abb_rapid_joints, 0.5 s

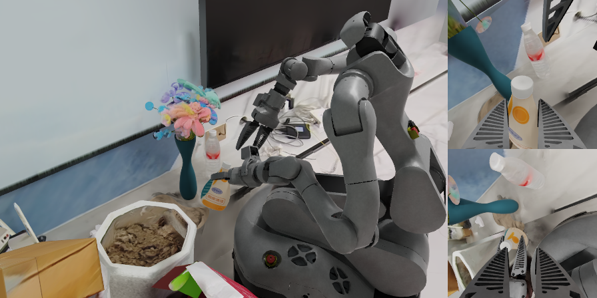R joints -64 -67 -7 -152 156 16 -63, 354 -66 240, 33 48 -81, -65 -51 -57, 55. L joints 76 32 31 -142 22 50 -11, 414 24 151, 72 -37 -59, -66 -63 -41, 61. Camera -94 1233 1180, 31 -76 -56, -92 -38 0
T_ROB_R: MoveAbsJ [-63.9,-66.9,-7.4,-152.2,155.8,16.0,-63.0], vmax, fine, tool0;
T_ROB_R: g_MoveTo 54.9;
T_ROB_L: MoveAbsJ [76.0,31.7,31.0,-142.2,21.8,50.2,-11.2], vmax, fine, tool0;
T_ROB_L: g_MoveTo 60.6;

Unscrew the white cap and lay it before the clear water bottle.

T_ROB_R: MoveAbsJ [-37.2,-68.2,-32.3,-147.8,161.8,23.5,-63.3], vmax, fine, tool0;
T_ROB_R: g_MoveTo 56.4;
T_ROB_L: MoveAbsJ [68.5,35.6,39.3,-141.6,27.2,54.2,-15.6], vmax, fine, tool0;
T_ROB_L: g_MoveTo 20.4;
